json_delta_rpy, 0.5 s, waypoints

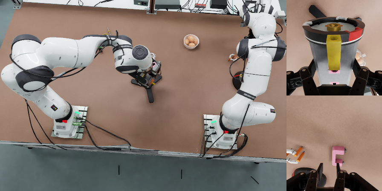R 608 -762 89, -45 -12 -88, 38 -92 -7, 35. L 252 1 237, 23 -13 -96, 52 85 1, 75. Camera -302 10 1276, 36 1 -93, 6 -100 1

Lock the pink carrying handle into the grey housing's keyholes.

{"right": {"position": {"x": -7.9, "y": -8.7, "z": -23.5}, "rotation": {"roll": -4.7, "pitch": 0.6, "yaw": -1.0}}, "left": {"position": {"x": -9.5, "y": 6.8, "z": -25.8}, "rotation": {"roll": 1.4, "pitch": 2.9, "yaw": -0.6}, "grip": 0.39}}
